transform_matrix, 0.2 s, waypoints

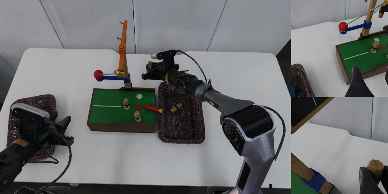R 498 -47 203, 70 52 -49, 47 -85 -23, 21. L 219 231 320, 80 -27 -53, -33 -94 -1, 37. Camera -20 -15 884, 48 -1 -88, -1 -100 1
right matrix: 0.540 0.467 0.701 0.498 0.067 -0.854 0.517 -0.047 0.839 -0.232 -0.492 0.203; gripper: 0.021
left matrix: 0.500 -0.329 0.801 0.219 -0.181 -0.944 -0.275 0.231 0.847 -0.008 -0.532 0.320; gripper: 0.037

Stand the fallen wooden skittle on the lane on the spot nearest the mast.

right matrix: 0.346 0.721 0.600 0.463 0.234 -0.686 0.689 -0.023 0.908 -0.098 -0.407 0.208; gripper: 0.000
left matrix: 0.501 -0.329 0.800 0.219 -0.182 -0.944 -0.274 0.231 0.846 -0.008 -0.533 0.320; gripper: 0.038
